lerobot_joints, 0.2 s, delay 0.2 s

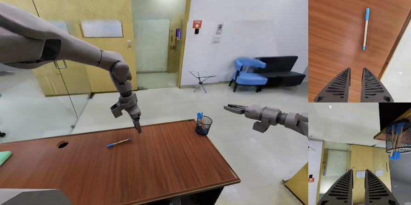R joints 3 -68 -144 -58 -68 -37 -46, 428 -445 171, 83 49 -26, -51 86 0, 34. L joints -24 25 130 -78 96 -48 30, 317 117 83, 6 -17 -98, 88 47 -3, 36. Base. Camera -237 23 589, 86 0 -50, 0 -100 0
{"right_j1.pos": 2.6, "right_j2.pos": -67.9, "right_j3.pos": -144.3, "right_j4.pos": -58.0, "right_j5.pos": -67.7, "right_j6.pos": -36.8, "right_j7.pos": -46.1, "right_grip.pos": 28, "left_j1.pos": -24.4, "left_j2.pos": 24.6, "left_j3.pos": 130.5, "left_j4.pos": -77.7, "left_j5.pos": 95.6, "left_j6.pos": -48.4, "left_j7.pos": 30.4, "left_grip.pos": 30, "forward.pos": 0.0, "left.pos": 0.0, "turn_left.pos": 0.0}

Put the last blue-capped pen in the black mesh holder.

{"right_j1.pos": 2.6, "right_j2.pos": -67.9, "right_j3.pos": -144.3, "right_j4.pos": -58.0, "right_j5.pos": -67.7, "right_j6.pos": -36.8, "right_j7.pos": -46.1, "right_grip.pos": 30, "left_j1.pos": -23.8, "left_j2.pos": 19.8, "left_j3.pos": 136.6, "left_j4.pos": -73.7, "left_j5.pos": 103.1, "left_j6.pos": -49.7, "left_j7.pos": 37.3, "left_grip.pos": 30, "forward.pos": -0.1, "left.pos": 0.0, "turn_left.pos": 0.0}
